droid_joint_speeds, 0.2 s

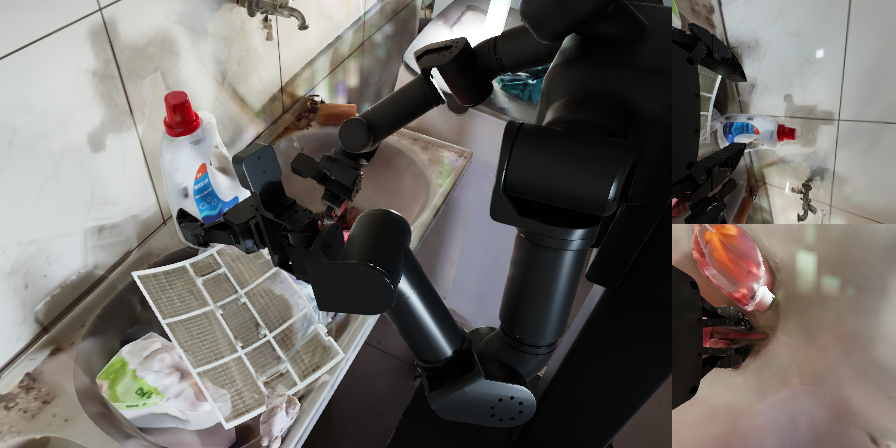R joints -61 -1 103 -32 -126 32 -49, 495 -106 -163, 19 -23 -95, -4 -97 23, 26. L joints 3 17 32 -146 21 69 -30, 480 325 284, 93 -27 -26, -27 -96 1, 105. Camera 1 770 868, 34 -60 -72, -87 -49 0

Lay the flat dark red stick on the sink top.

[0.03, 0.01, -0.03, 0.04, 0.06, 0.00, 0.04, 0.77, 0.00, 0.00, 0.00, 0.00, 0.00, 0.00, 0.00, 0.00]
